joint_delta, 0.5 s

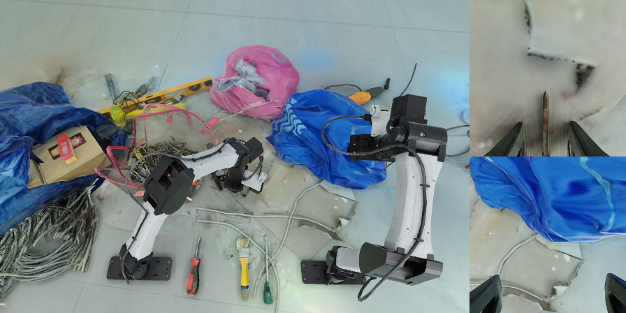R joints -12 77 100 -86 -6 -10, 270 -349 310, 47 1 -88, 0 -100 -2, 76. L joints -46 128 98 -61 0 58, 293 6 16, -1 0 -100, -97 25 1, 31. Camera -151 0 956, 52 1 -85, 2 -100 0

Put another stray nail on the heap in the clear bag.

R500500500500500500501 L501500488511500512469
